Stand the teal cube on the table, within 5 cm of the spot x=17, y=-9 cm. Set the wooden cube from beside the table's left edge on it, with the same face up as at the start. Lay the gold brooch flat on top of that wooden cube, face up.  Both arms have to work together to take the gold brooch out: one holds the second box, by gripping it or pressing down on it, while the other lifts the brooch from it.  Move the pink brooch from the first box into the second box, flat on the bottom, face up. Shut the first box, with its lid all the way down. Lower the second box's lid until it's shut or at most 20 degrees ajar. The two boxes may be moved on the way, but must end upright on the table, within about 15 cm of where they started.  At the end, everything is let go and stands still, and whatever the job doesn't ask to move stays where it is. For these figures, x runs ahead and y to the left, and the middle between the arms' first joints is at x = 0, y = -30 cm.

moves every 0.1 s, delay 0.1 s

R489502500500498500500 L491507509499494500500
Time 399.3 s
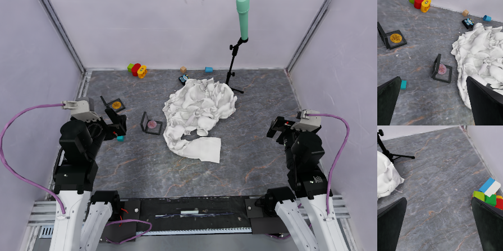C559 R590665353520516597598503479086 L436657353507524597596472500086

R478504501499496500500 L481513519497488501500
R465507501499494499500 L466524535495479502493
R462509501498495500500 L454532547493472502493
R453512502498496500494 L443535556494465503491
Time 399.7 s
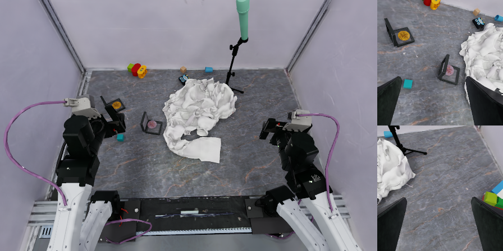C559 R580666354510518598599501490086 L432663358498530595596474510082

R445510503499496501494 L436532559496461503495
R433510504500494501493 L433526560499458504492
R428509506501494502500 L431521559501457505494
R425506507503494504494 L431511560505457506492
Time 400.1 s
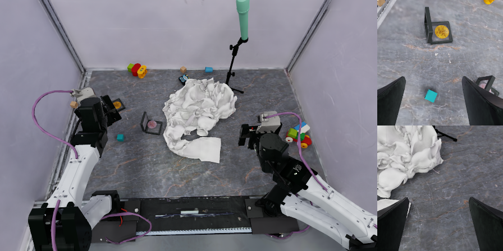C559 R558674353495525597600494507079 L416683374467548581588485545073

R421501508503493507500 L430504561507457507495
R416494509504491509494 L431506559506457507492
R411485511504490513500 L432511555504457507495
R406483511504488514495 L435515549502459506493
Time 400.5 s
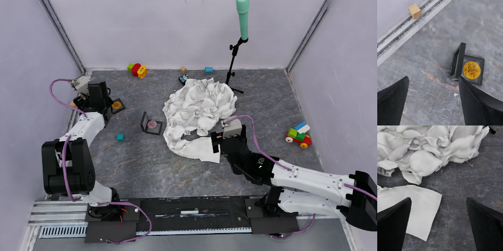C559 R534685353483532593597487522073 L399692393437548561567494574064

R403486510503487513500 L438520541500461506500
R400490507501485512494 L440528530497464505494
R398491506500483511500 L443535523495466505500
R398492505500482510494 L449542512495472504500
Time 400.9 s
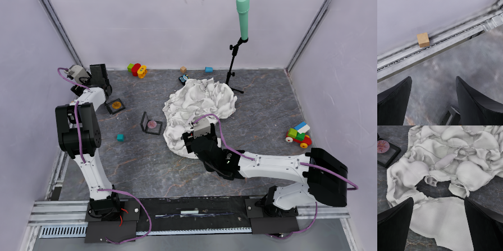C559 R506689355470534589593489535067 L382700411419545537540496592057

R398493504499481508500 L453546505494477504500
R398495503499480507494 L462542495495484503500
R397496502499480506500 L468535494497489503500
R401500502499480505495 L478518492499492503500
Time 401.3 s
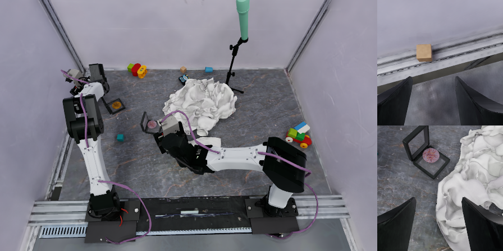C559 R477693356454536581586494551060 L370716416413546519523502597056

R404504503499481504500 L485503495501494504500
R415513505499483502500 L489494498503495504500
R425521508499485501500 L491491499503496504500
R440529511499488500500 L491492499503496504500
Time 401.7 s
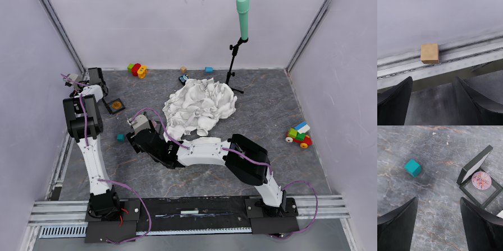C559 R449699358441537572576498564057 L368720415413546517521504598056

R451534514500491500500 L491493498502496504500
R464530517501495501500 L492494498502496503500
R472524517501497502500 L493495498501497502500
R482507515502499503500 L495497499
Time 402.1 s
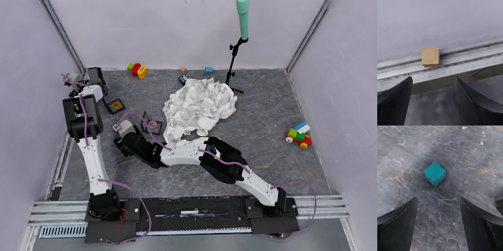C559 R434715359435541565570498571057 L367718415411544515518503598056

R489490514502500504500 L498500499
R492479511503500505500 L501502499
R492476510503500505500 L502503500
R493478509503500505500 L502503500
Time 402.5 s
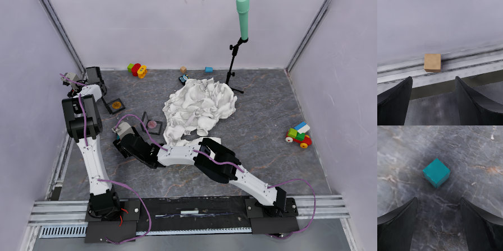C559 R432721361435542564569497572057 L365717414411543514517502599056

R494478509503500505500 L502503500
R495481508503500504500 L502503499
R497486506502500503500 L502503500
R497489503502500503500 L502502500
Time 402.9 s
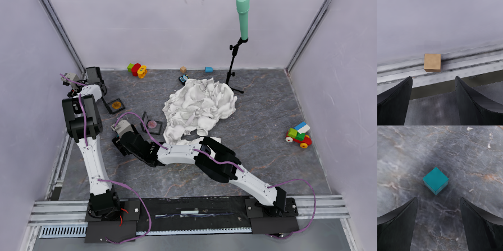C559 R431718363435540564569498572057 L365717414411543514517502599056

R497491500 L502502500
R498493499 L502502500
R499495499 L502501500
R499496499
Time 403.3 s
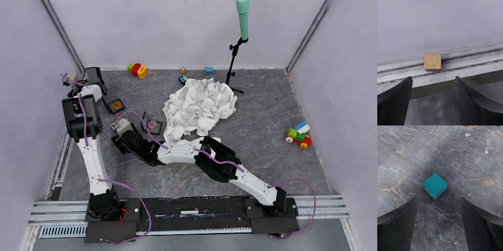C559 R431716363434538565569498572057 L365718414411543514517502599056

R500497499
R500498498
R500498498
R500498498
R500498499
R501499499
hold
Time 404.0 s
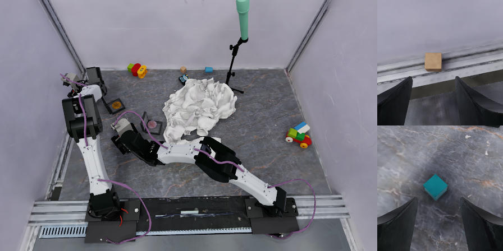C559 R430716363434537565569498572057 L365718414411543514517503599056

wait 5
R500499500499495500500 L492506501
R499498502500489500500 L485513502501501500500
R497498502500483500500 L479518503
R497498505500480500500 L473520504501502500500
R497499506500478500500 L472518503
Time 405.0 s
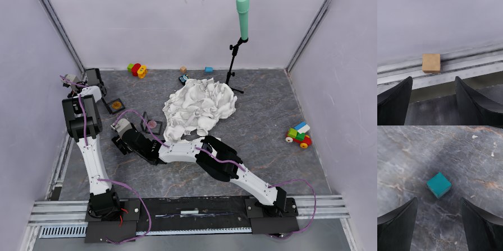C559 R430716363428538558563499578057 L363721415411543514517502599056

R496499504500477500500 L476514504
R495499500500476500500 L484507506
R494499498500475501500 L491500507
R492500498500475501500 L494499506
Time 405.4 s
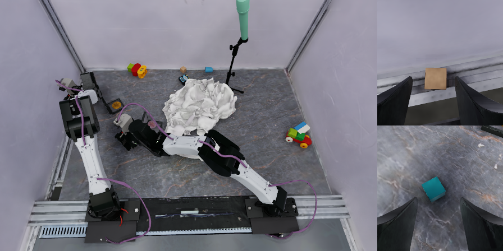C559 R430716366419539544547499588057 L357726414411544514517502599056

R491501499500476501500 L495499504
R485506501500481501500 L495499504
R482516500500486500500 L495499504
R482534499498491497500 L495499503
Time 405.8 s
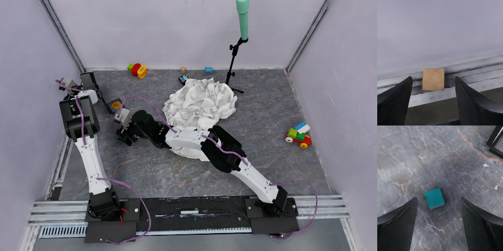C559 R427709368410533530531499595057 L357726415411544515518502598056

R486553497496494493500 L495499502
R493555496495496492500 L496499500
R497546495495497492500 L498499500
R500535496496497494500
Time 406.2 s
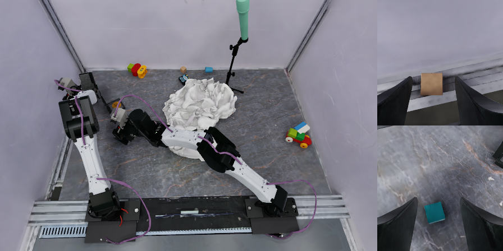C559 R423713368409533526527498596057 L356726415411543516518502598056

R499527497497497495500
R499526497497498496500
R499528496497498495500
R500529496497498495500
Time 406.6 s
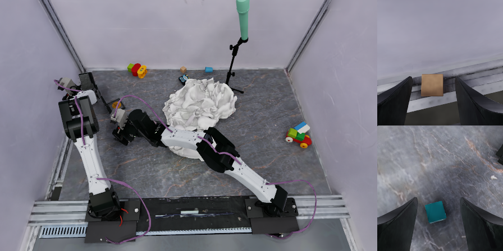C559 R423714368409533525526499597057 L356726415411543516518502598056

R502525497497499496500
R502515498498499497500
hold
R500496500
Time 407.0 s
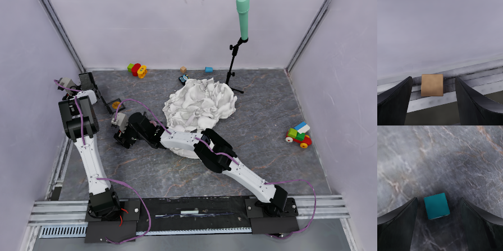C559 R423721367410538523525500597057 L356726415411543516518502598056

R499496500
R499497500
R500497500
R500497501
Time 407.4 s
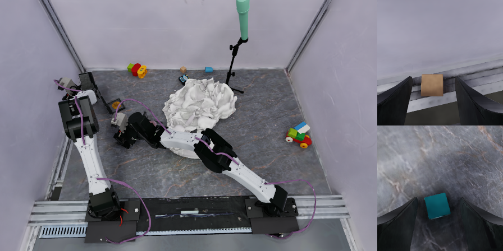C559 R423721367410539522524500597057 L356726415411543516518502598056

R500497501
R499497500
R499497500
R499497500
R500497501
R500497501
R500497500
R499497500
R499497500
R500498501
R500498501501500501460 L500500500499500500460
R500497501501500501460 L500500500499500500460
R499497500501500501465 L500500499499500500466
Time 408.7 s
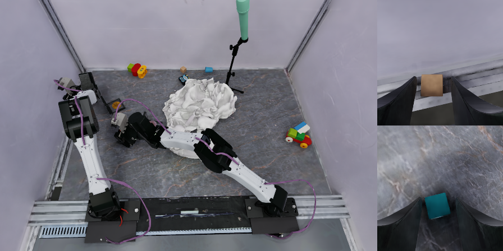C559 R423721367410539522524500597037 L356726416411543516518501598034

R500498500501500501482 L500502498499500500486
R500498500501500501482 L501503497498500500486
R500498500501500501482 L501503497499500500486
R502487498 L501491497
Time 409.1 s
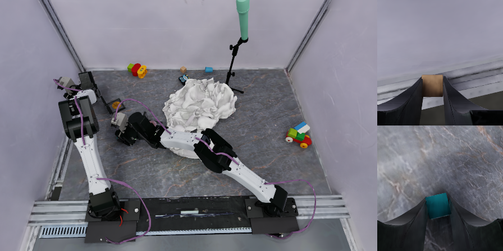C559 R423721367410538522524500597028 L356725416411543516518501598024

R505477495 L500480497
R513474487 L505461493499501500490
R519469481 L509440491500503500490
R529470471 L518428486502507500490
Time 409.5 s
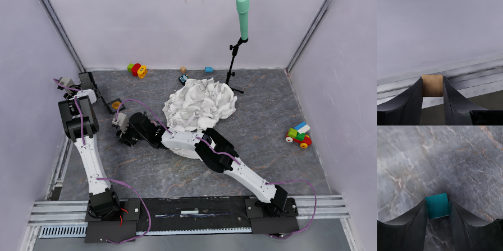C559 R426720366411540522524501597028 L356725414412544515519504598024

R531471463502501503490 L523423482504510501490
R537476452502501504490 L535438476504517500490
R539478448502501505490 L543456474504522500490
R538482450502501506490 L550473471504527500490
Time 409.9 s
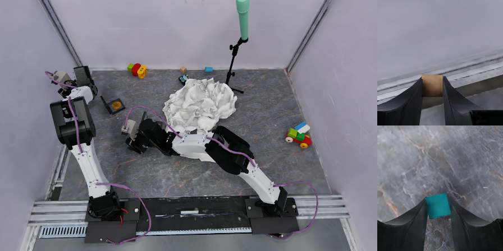C559 R440717353412543521523500597028 L362707405413545521526506596024

R536484455502502506490 L553478472506530500490
R526491468502503507490 L558478471508533500490
R519499477501504506490 L563475470510536500490
R509505488501504505490 L566476470511537500490
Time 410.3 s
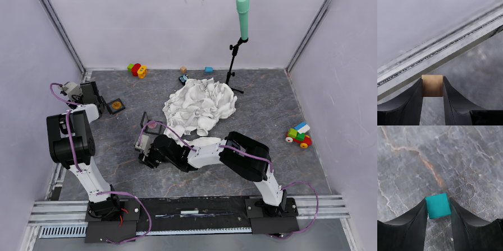C559 R452717338411541520521499598028 L379707389422549539549509586024

R506509494500504504490 L567478470511537499490
R502508498500503504490 L557483478511530499490
R500511499499503503490 L548489484509524499490
R500513499499502501490 L531491496508515500490
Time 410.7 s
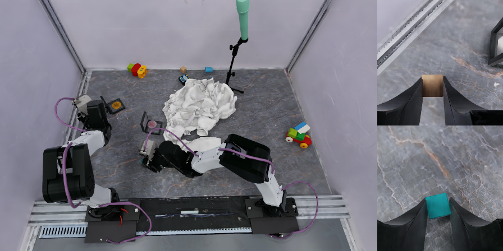C559 R454718336410537521522498597028 L397705376438548563573505568024

R501515498498502500490 L518493503506510500490
R503518497497502498490 L509491507506506500490
R504520497497502497490 L505490508506504499490
R504520497497502496490 L505490507506504499490
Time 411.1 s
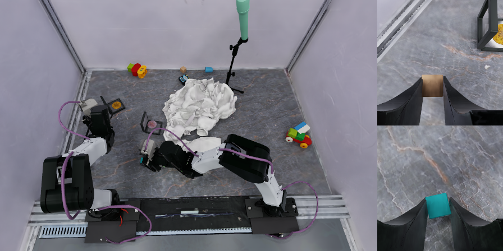C559 R454716337409534522523497597028 L402705374443547568578505562024

R504520497497502496490 L505491507506504499490
R504519497497502496490 L504491506506503499490
R503513498497501497490 L503492504504502500490
R501505499 L501495503
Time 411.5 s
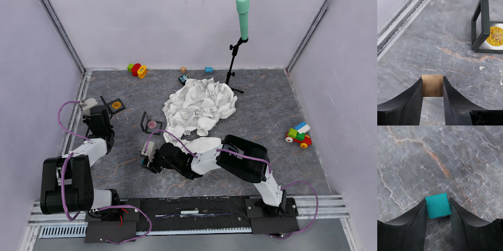C559 R454721336410537523524499597028 L403703376445545571580502560024

L501498501
hold
hold
hold
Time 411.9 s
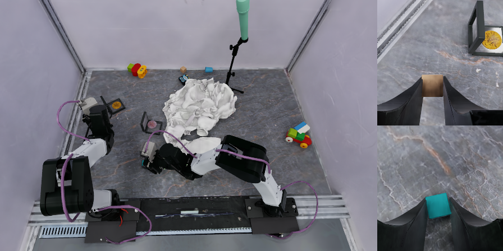C559 R455721336410537523524500597028 L403702376446543572580501560024

R500500501500500500520
R500500500500500500520
R500500500500500500518
hold
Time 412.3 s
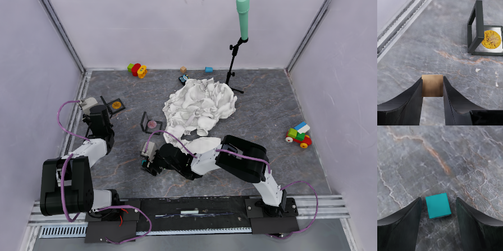C559 R455721336410537523524500597046 L403702376446543572580501560024

hold
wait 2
R510488498 L509499490500501500490
R520476495 L520496480500502500490
R541462499500506499494 L538495463500505500490
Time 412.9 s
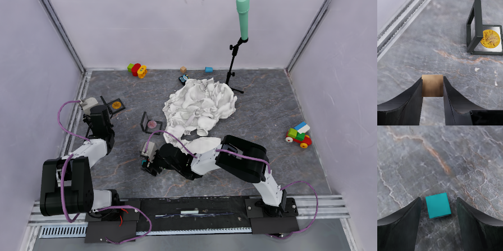C559 R455721335410538523524500597047 L405702376447543573581501558024

R556447504500511499494 L548494451499506500490
R567438518500521500483 L550500444498506499490
R575439531499529499487 L547507441496504499490
R583450539497535497479 L538514443494502500490
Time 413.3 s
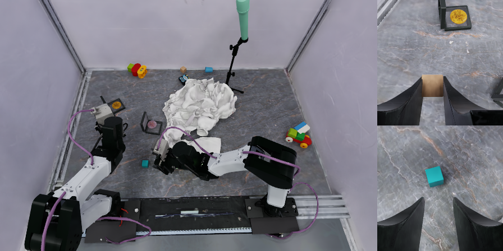C559 R471708335413539530533500594034 L423697365459539582589498546024

R590462540495537493487 L531517445493500502490
R591471536494536492482 L522517450493497503490
R590475533494535491491 L516515454495495504490
R577484525494530491487 L511512460496494504490
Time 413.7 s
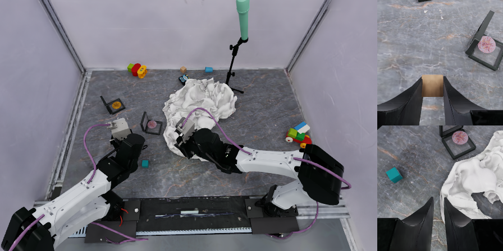C559 R493690347428540557562501578010 L440699351470542585594498534024

R565491519494525491494 L511505466500494503490
R542498511495516493500 L510506469501493503490
R524497507497510496500 L510509470502494503490
R511492505500505499500 L508513473503494502490
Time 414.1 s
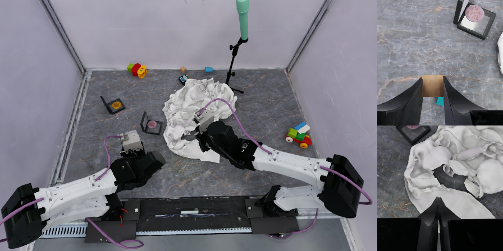C559 R510689352446549568578499563000 L451703340474546585596500529024

R505487505502504501500 L506515477505493501490
R503484506503503502500 L503515483506493500490
R502484506503503503500 L503514488506494499490
R501484505503502503500 L499505495506494499490
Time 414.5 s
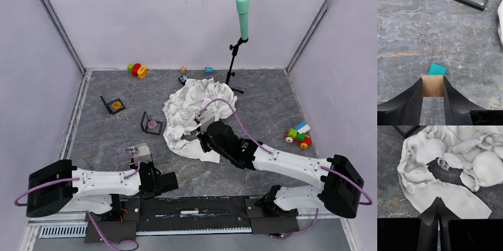C559 R512690352448551569579498561000 L457711331473547584596503529024

R501489504502502503500 L496498500506495499490
R501494503 L494493503505496501490
L493492503504497503490
L493492503504499505490
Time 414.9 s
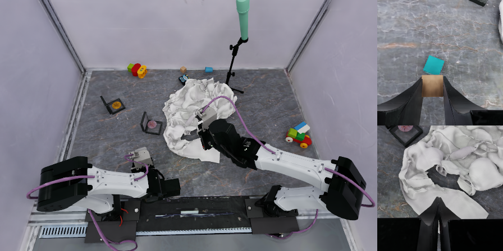C559 R512686354448548571581499559000 L458713330472547584594498533024

L492492503504499505490
L492493503503500506490
L494495502502500505490
L496496501501500504490
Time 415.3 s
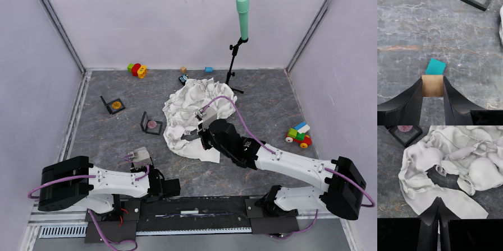C559 R513686354448548571581499559000 L457712331470544585594499534024

L498498501
hold
hold
hold
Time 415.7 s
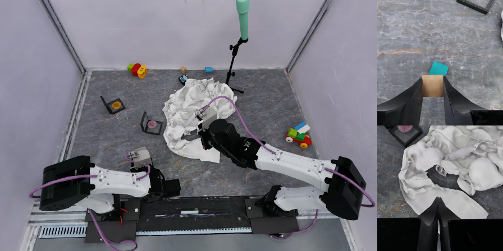C559 R513686354448548571581499559000 L456711331469542585594501534024

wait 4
L500501504
L500501508
L500501512
L498501514
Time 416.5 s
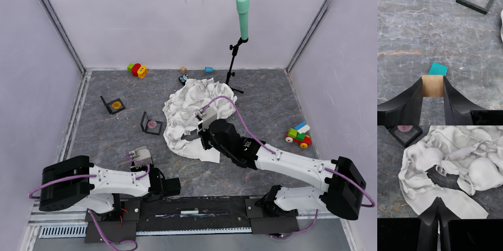C559 R513686354448548571581499559000 L456711332469543585594502534024

L498503514
L499504513
L500505511
L501506509
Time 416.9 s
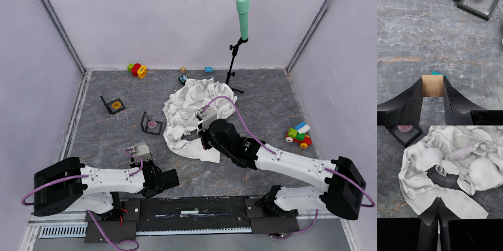C559 R513686354448548571581499559000 L455711335468544584594502534024

L501507507
L500508505
L500509504
L499510503
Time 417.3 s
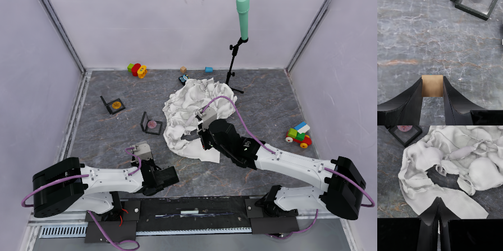C559 R513686354449548571581499559000 L455713337469544585594503533024

L499508502
L498506502
L498504502
L498503502
